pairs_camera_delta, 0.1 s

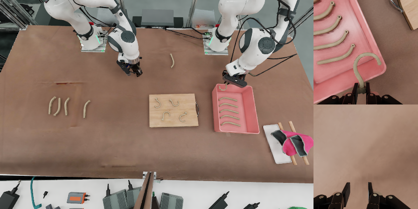R -151 -228 1008, -2 32 95, -65 -72 23, 35. L 464 -148 891, 2 28 96, -88 -46 15, 17. Camera 932, 0 -32 -95

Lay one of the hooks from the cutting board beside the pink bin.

R: position x=-40 y=+17 z=-16 rotation rx=-0.1 ry=+4.5 rz=+10.1 | L: position x=+37 y=-32 z=+7 rotation rx=-2.5 ry=-5.1 rz=-12.0 grip=-17
